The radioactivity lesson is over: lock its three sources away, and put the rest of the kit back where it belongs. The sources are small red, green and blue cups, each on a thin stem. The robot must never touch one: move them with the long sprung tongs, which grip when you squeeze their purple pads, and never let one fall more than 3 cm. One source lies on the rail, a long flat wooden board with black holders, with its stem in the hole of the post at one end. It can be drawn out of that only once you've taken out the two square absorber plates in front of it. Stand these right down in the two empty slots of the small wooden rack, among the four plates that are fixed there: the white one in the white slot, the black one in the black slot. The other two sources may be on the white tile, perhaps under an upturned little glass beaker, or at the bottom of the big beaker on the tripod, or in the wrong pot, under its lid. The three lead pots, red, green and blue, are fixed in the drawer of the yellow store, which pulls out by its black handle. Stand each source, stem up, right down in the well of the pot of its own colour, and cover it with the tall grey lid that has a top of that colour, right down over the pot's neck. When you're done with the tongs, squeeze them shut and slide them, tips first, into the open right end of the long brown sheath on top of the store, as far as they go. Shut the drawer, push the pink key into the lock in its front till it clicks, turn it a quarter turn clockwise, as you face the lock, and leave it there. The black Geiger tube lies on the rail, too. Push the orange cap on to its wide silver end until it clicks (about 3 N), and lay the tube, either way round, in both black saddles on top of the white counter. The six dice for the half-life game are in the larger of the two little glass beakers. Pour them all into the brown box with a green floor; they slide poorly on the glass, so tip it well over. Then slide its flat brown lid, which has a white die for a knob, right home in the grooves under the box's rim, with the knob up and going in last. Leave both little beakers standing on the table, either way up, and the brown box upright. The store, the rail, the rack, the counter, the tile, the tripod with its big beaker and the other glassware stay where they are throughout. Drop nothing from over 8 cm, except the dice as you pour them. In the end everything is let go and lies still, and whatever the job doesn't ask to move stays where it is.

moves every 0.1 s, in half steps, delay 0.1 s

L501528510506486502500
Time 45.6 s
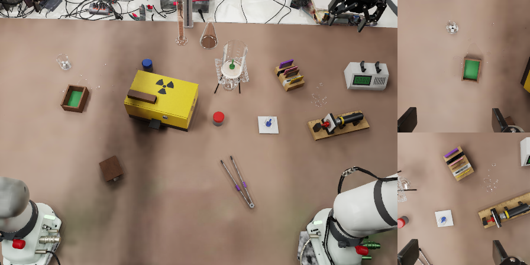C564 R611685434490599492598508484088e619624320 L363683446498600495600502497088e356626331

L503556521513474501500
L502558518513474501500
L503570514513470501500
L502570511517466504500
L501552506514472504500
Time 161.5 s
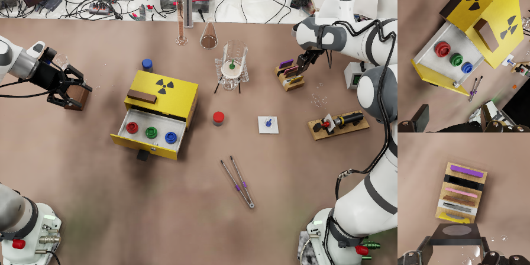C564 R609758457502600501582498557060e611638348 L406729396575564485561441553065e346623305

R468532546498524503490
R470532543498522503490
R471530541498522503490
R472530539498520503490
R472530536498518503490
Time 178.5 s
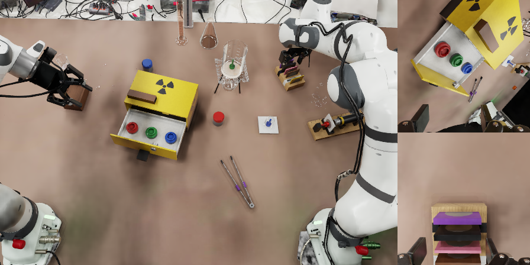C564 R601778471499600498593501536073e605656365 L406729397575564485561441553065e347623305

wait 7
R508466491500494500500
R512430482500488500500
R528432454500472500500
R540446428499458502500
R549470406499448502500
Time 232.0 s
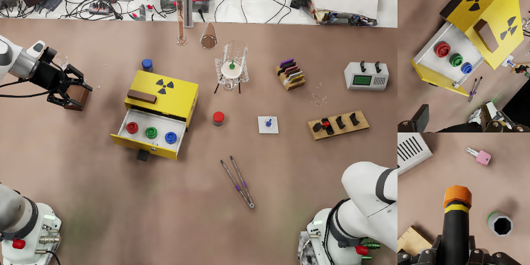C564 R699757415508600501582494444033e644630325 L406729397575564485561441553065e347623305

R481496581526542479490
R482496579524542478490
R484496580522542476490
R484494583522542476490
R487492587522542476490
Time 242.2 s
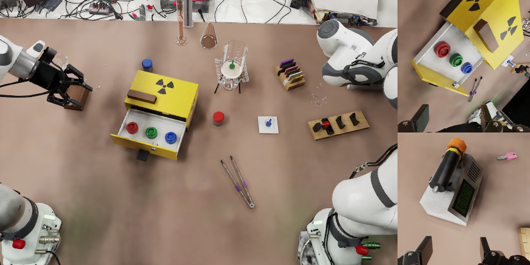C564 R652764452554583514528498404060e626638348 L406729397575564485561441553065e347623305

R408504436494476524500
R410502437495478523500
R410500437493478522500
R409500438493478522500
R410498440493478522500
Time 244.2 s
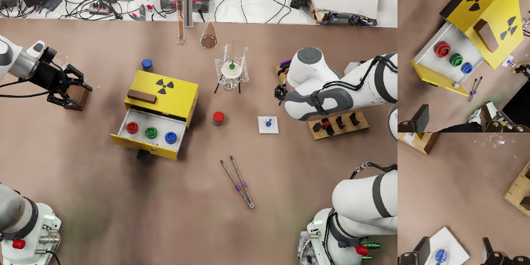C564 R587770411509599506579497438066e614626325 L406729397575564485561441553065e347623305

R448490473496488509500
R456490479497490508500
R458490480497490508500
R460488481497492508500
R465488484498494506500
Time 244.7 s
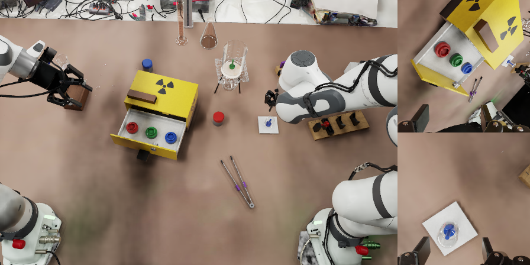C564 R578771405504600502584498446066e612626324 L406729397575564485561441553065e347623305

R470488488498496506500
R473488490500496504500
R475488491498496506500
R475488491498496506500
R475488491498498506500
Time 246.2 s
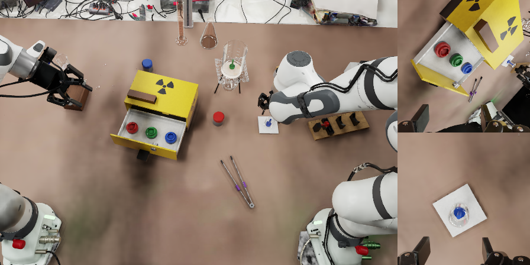C564 R571769402500600500587500450066e611626323 L406729397575564485561441553065e347623305

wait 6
R510526514
R517544525
R518550531
R511564531
R501566527
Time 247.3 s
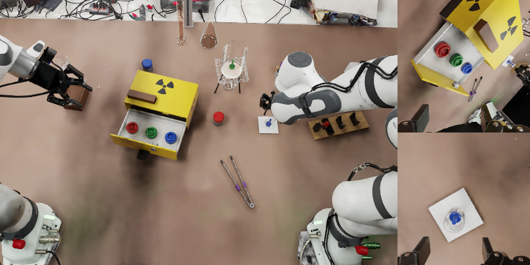C564 R574772403501600500587499451066e612626325 L406729397575564485561441553065e347623305

R494562524
R489554524
R488544523
R488538523
R487536520
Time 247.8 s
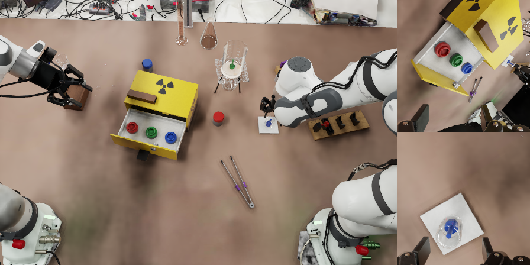C564 R575780404501600499587499451066e614629333 L406729397575564485561441553065e347623305

R486534517
R487536516
R487534516
R487530516
R487524516
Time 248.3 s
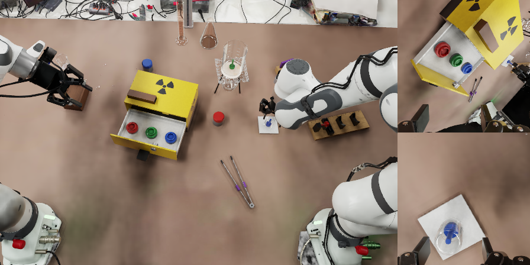C564 R575783404501600499587499451066e615631337 L406729397575564485561441553065e347623305

R487520516
R489518517
R489516517
R489516517
R490516512
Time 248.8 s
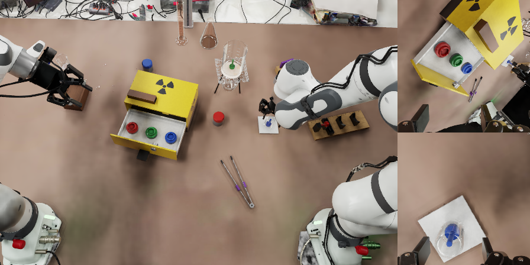C564 R575784405500600499587499450066e615632338 L406729397575564485561441553065e347623305

R492514509
R495508504
hold
hold
R503494499
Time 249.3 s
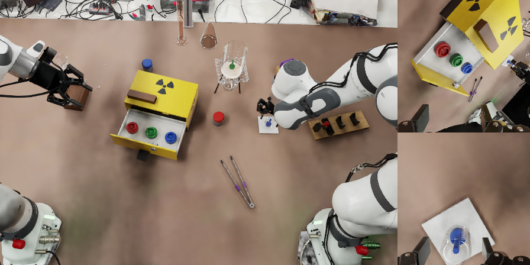C564 R573786406499600499586500450066e615633341 L406729397575564485561441553065e347623305

R503494499
R504494498
R504494498
R504494498
R504494498
R504494498
R504494498
R504494498
R502496497
R503498495
R503500492
R503500492
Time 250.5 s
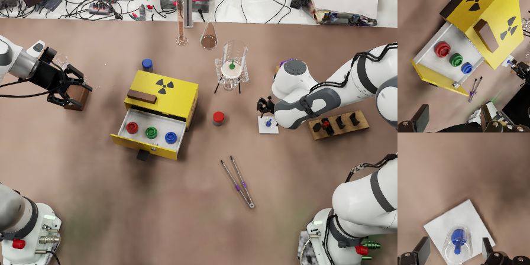C564 R573786407500600500586500450066e615633341 L406729397575564485561441553065e347623305

R502500494
hold
hold
hold
hold
R499500502500500500460
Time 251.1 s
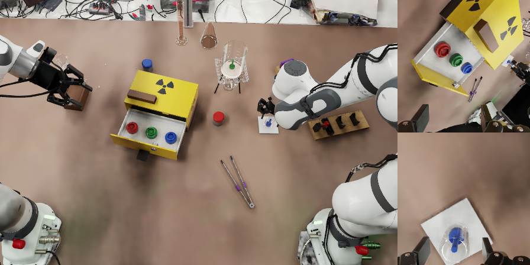C564 R574786406500600500587500450066e615633340 L406729397575564485561441553065e347623305

R499500502500500500460
R499500502500500500460
R499500502500500500460
R499500502500500500465
R499500502500500500465
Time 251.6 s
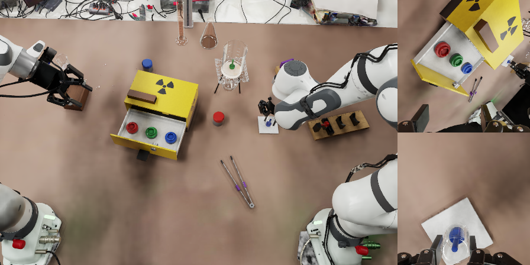C564 R574786406500600500587500450035e615633340 L406729397575564485561441553065e347623305

R499500502500500500465
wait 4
R500494500
R500486500
R502478501
R502472501
R504454500
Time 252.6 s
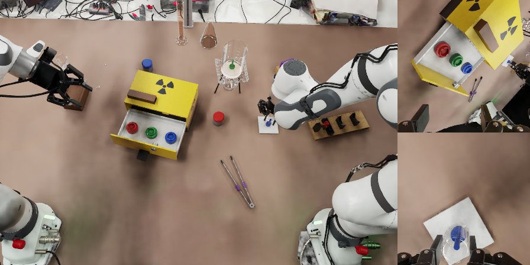C564 R573784406500600501587500450035e615632339 L406729397575564485561441553065e347623305

R504440498
R504428498
R507420497
R508442495
R508464495
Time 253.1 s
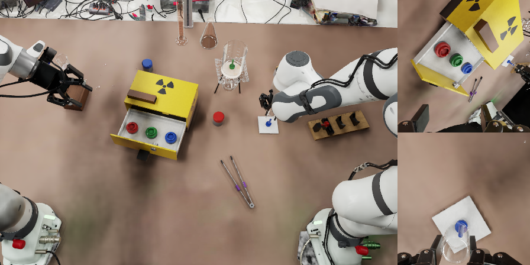C564 R573774407500600500586500449035e614628331 L406729397575564485561441553065e347623305

R515484521
R523494549
R523498553
R524512573497496505490
R521532585495496504490
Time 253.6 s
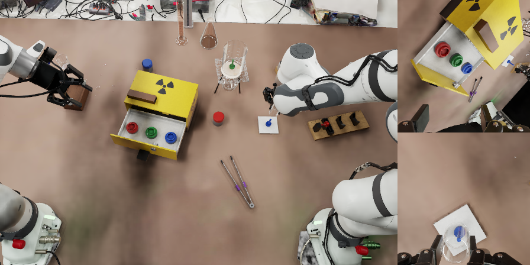C564 R576768411502600502586499448035e614627328 L406729397575564485561441553065e347623305

R520548594495496504490
R512550577494496506490
R510560576494498506490
R510562573494498506490
R511560574495498504490
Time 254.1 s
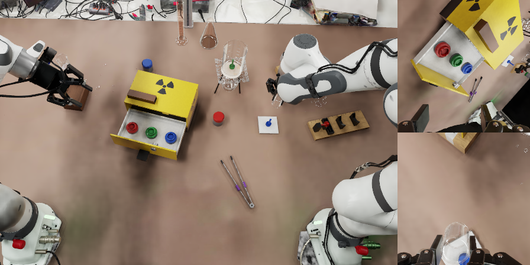C564 R581772423502600502586500449035e617632338 L406729397575564485561441553065e347623305

R511554564
R504556545
R500558529
R495556518
R495552516e491530539
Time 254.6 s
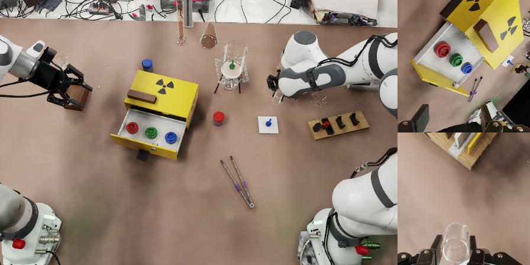C564 R583779431501600500586500450035e620637347 L406729397575564485561441553065e347623305

R495548516e489528536
R495542516
R493542515
R494542513
R496542514
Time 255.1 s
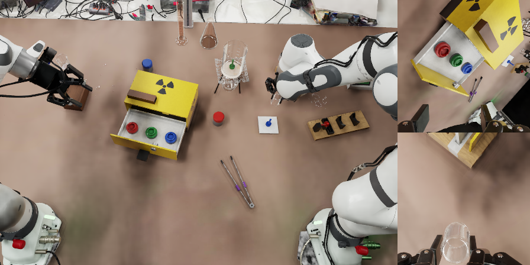C564 R583783431501600500587499450035e619639350 L406729397575564485561441553065e347623305

R496538514
R497534515
R497528515
R497526515
R499524513
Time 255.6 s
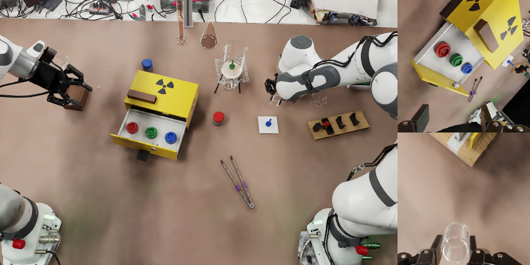C564 R582785431501600499587499450035e619641352 L406729397575564485561441553065e347623305

R499526513
R498524511
R497518508
R497510505
R499504502
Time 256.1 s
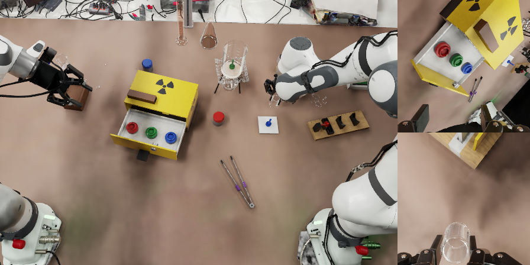C564 R582788432500600500587500450035e619642354 L406729397575564485561441553065e347623305

hold
hold
R499504502500500500521
R499504502500500500521
R499504502500500500521
R500502500500500500514
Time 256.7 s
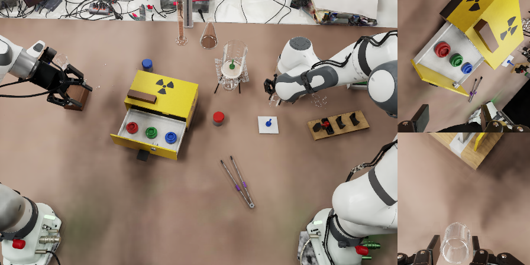C564 R582788433500600500587500450047e619642354 L406729397575564485561441553065e347623305

hold
R501492498
R502490497
R502490497
R502492497
R502492497
R502492497
R503492495
R503492495
